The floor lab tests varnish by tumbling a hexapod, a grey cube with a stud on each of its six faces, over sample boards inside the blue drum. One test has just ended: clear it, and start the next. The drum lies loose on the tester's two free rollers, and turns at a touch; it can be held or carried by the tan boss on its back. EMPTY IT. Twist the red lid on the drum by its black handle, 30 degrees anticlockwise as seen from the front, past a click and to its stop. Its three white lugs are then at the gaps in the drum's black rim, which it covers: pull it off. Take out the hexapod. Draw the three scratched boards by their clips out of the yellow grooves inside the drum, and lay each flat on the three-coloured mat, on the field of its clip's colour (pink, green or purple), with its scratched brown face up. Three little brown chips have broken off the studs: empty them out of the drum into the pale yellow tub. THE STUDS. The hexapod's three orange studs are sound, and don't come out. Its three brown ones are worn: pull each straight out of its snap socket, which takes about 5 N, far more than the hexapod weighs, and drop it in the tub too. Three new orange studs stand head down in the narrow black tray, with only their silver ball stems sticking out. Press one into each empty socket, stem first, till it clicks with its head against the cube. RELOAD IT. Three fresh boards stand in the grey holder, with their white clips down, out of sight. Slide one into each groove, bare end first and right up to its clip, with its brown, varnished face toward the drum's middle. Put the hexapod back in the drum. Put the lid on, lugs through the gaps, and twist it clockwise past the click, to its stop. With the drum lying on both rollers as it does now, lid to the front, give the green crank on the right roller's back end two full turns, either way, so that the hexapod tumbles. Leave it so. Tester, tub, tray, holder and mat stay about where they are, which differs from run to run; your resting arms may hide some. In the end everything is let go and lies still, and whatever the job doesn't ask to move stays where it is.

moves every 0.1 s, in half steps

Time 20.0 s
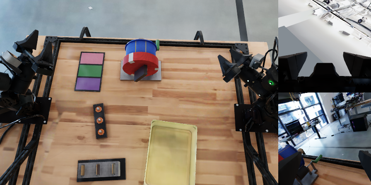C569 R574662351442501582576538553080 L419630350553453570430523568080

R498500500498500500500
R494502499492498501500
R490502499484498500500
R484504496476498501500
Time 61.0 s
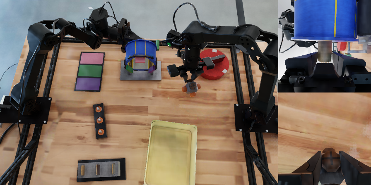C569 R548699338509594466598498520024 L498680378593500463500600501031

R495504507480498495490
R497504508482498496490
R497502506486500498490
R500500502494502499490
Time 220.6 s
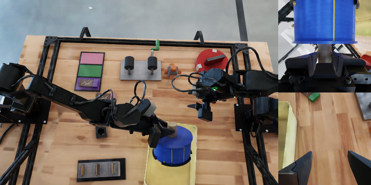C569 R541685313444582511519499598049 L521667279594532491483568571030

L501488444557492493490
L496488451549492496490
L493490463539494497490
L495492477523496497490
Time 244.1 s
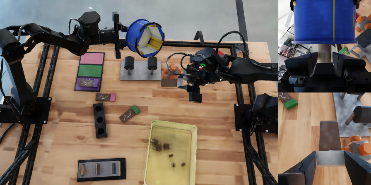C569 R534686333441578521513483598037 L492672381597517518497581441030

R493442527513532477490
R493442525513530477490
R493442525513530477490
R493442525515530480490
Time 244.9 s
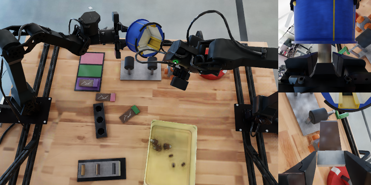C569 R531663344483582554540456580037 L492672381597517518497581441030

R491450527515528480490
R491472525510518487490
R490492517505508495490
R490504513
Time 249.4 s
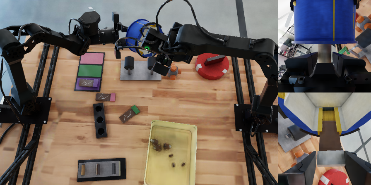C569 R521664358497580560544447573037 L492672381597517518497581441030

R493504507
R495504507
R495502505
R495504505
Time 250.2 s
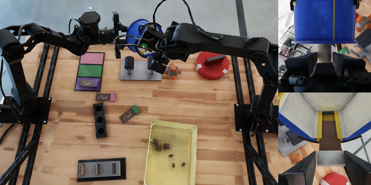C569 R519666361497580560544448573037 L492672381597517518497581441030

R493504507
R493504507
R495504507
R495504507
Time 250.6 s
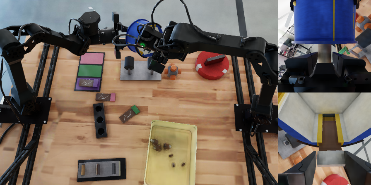C569 R518667362497580560544448573037 L492672381597517518497581441030

R495504507
R495504507
R495502505
R495504505
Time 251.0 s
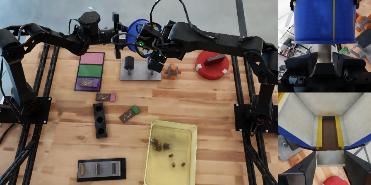C569 R517668364497580560544448573037 L492672381597517518497581441030

R495504507
R495504507
R495504507
R498502504
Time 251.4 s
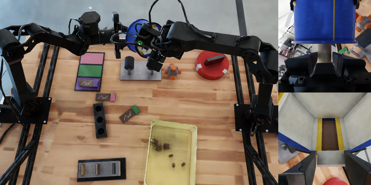C569 R516669365497580560544448573037 L492672382597517518497581441030

hold
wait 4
R500500500500500500515
R500502500500502498515
R500500500500500500514
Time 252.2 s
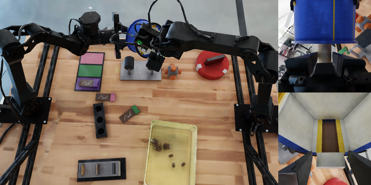C569 R516669365498580559544447573050 L493672381597517518497581441030

hold
hold
hold
hold
R501484474500498502500
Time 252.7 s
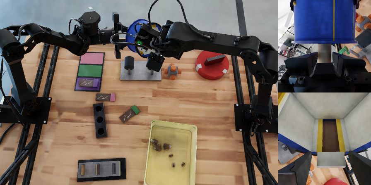C569 R516669364497580559544448573051 L492672381597517518497581441030

R505470448498496504500
R506468440497496506500
R489486442497494510500
R474504438496490514500
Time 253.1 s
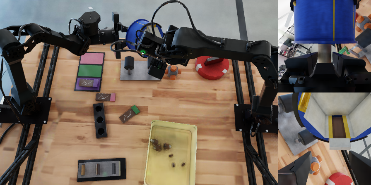C569 R515664353491581558544451575051 L492672381597517518497581441030

R464512433494488515500
R479506459497492510500
R479508461497492510500
R470512448496490514500
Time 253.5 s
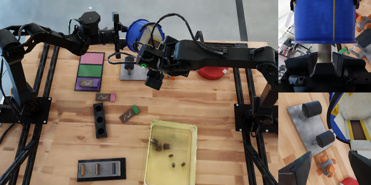C569 R509666343480581555542456579051 L492672381597517518497581441030

R460514434496486516500
R474508454497490512500
R475508457497490512500
R468512448494490515500
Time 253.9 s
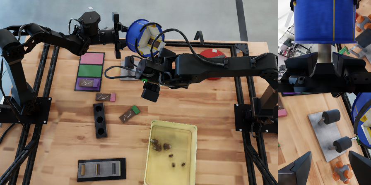C569 R503668333469580551540463584051 L492672381597517518497581441030

R462514435494488517500
R474508454497492512500
R473508456497490512500
R468510448496488514500
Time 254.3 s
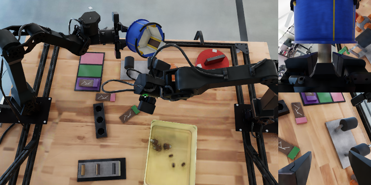C569 R497671322457578546537469588051 L492672381597517518497581441030

R462514435494486515500
R476508455497492512500
R475510457497492512500
R468512448496490514500
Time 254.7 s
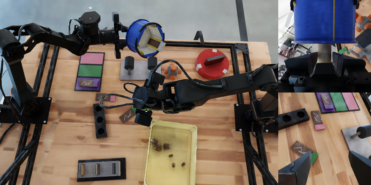C569 R491673312447575540533475591051 L492672381597517518497581441030

R462514437496488518500
R474510454497492512500
R476510455497490512500
R468512448494488513500
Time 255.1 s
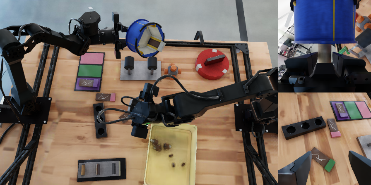C569 R485675301437570534528480594051 L492672381597517518497581441030

R462514435494486515500
R474508454497492512500
R475510457497492512500
R468510448496490514500
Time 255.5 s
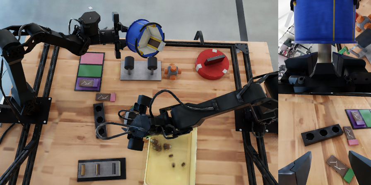C569 R478678291429565527523485596051 L492672381597517518497581441030

R464514437496488516500
R476508455497490512500
R474508454497490512500
R469512446494490513500
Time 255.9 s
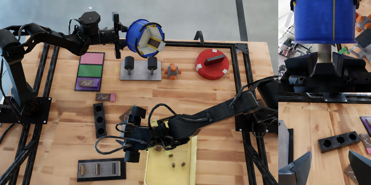C569 R472680280421559519517490598051 L492672381597517518497581441030

R464514435494488517500
R473506456497492512500
R473506458497490512500
R469508446496488514500
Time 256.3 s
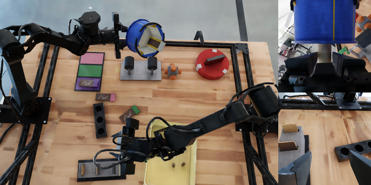C569 R466682270415552512510494599051 L492672381597517518497581441030

R465514439496488516500
R476506455497492512500
R478506465497494510500
R480506467497494510500
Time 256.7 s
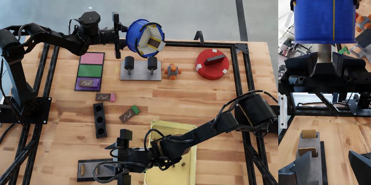C569 R461684260411545505504498600051 L492672381597517518497581441030

R482506467499494508500
R485506474499494506500
R486504480497496506500
R490504485497496506500
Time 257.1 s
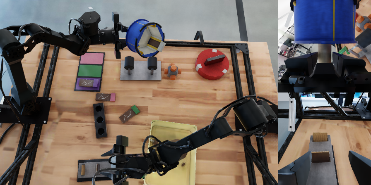C569 R458686255409541501500499600051 L492672381597517518497581441030

R492500487
R493502489
R495500489500498502500
R495502489
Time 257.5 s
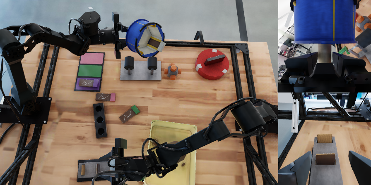C569 R457686253408539499499499600051 L492672381597517518497581441030

R495504491500498502500
R493500491499498504500
R497502496
hold
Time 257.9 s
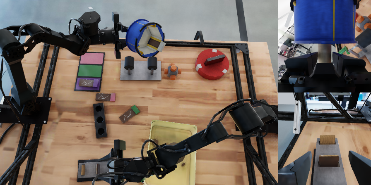C569 R456686252407538498498499600051 L492672381597517518497581441030

hold
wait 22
R494514499
R488530497
R482538498
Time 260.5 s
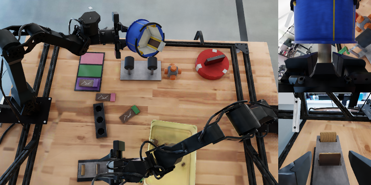C569 R455690251407538498498499600051 L492672381597517518497581441030

R482538502500498500500
R490522501
R496508501
R500498500500500500460
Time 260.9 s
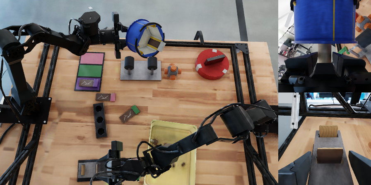C569 R453694252407538497497500600045 L492672381597517518497581441030

R500498500498500500460
R500502502500500500460
R500502500500500500467
R500500500500500500467
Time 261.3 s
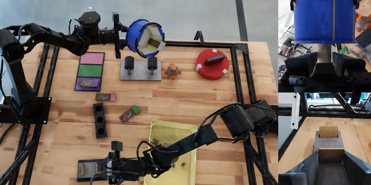C569 R453694252407538497497500600033 L492672381597517518497581441030

R500500500500500500467
R502454500
R504406502
R509390509499500496490
R512400516499500494490
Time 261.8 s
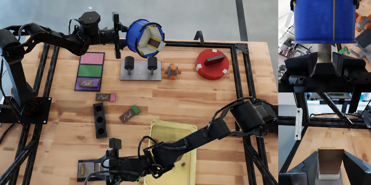C569 R454678252408539497497500600033 L492672381597517518497581441030

R525452538500500484490
R535492555501502476490
R540512564501502474490
R540514564501502474490
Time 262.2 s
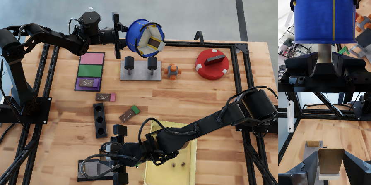C569 R460675263415553498498500600033 L492672381597517518497581441030

R541512562499500474490
R541512562500500472490
R525506538500502484490
R526508536500502484490
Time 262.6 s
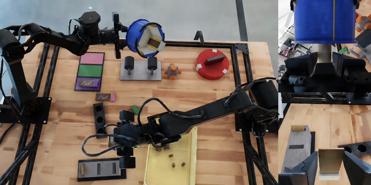C569 R467676273424565499499501600033 L492672381597517518497581441030

R532508548501500478490
R540510566502500472490
R542512564500502472490
R543514556499502474490
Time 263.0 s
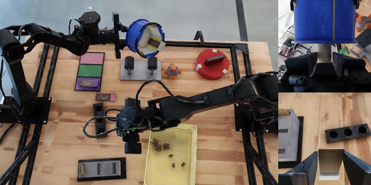C569 R475678285437578500501501600033 L492672381597517518497581441030

R541512556499502474490
R541516558501500474490
R543518558500500472490
R542522552499502474490
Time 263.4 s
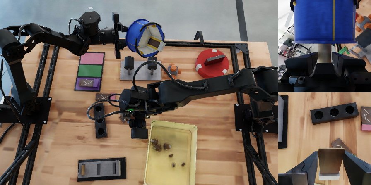C569 R484680296453588500502502600033 L492672381597517518497581441030

R542522550499502474490
R544528550502502472490
R541526545501500474490
R543530544500502472490
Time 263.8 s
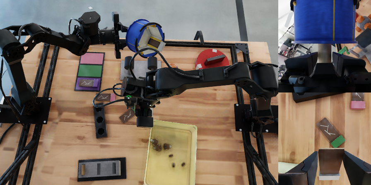C569 R493685306470595500504501600033 L492672381597517518497581441030

R547534546500502470490
R543532542499502474490
R541532540499502474490
R543534542500502472490
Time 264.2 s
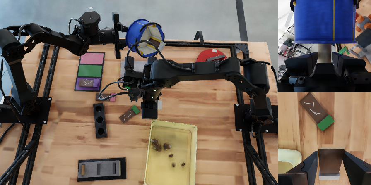C569 R502691314489599499505501600033 L492672381597517518497581441030

R542532538501500474490
R542536538501500474490
R544542538501502474490
R531532528501502480490
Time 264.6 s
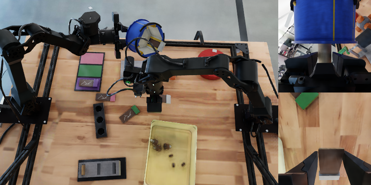C569 R510698321506600499506500600033 L492672381597517518497581441030

R523534523500502484490
R520540521500500486490
R516550514499500490490
R507552507
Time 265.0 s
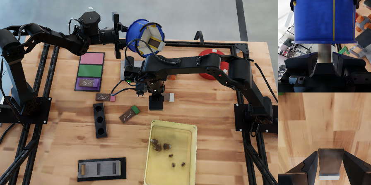C569 R514706325514599499507500600033 L492672381597517518497581441030

R502530500
R502510500
R502500502500500500521
R500500500500500500521
